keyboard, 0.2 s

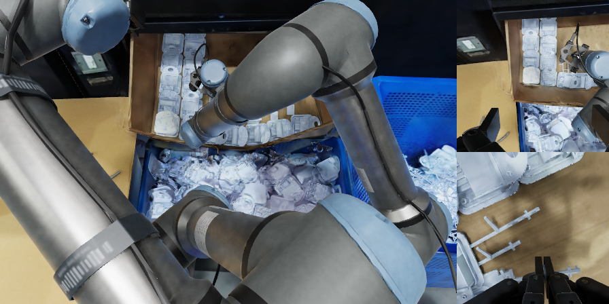R -49 865 808, 3 87 48, 48 -44 76, 3. L -233 371 532, -1 86 52, 100 3 -4, 88. Camera 856, -3 83 56, 100 3 0

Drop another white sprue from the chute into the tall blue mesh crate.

R> a1 r13 s7 x3
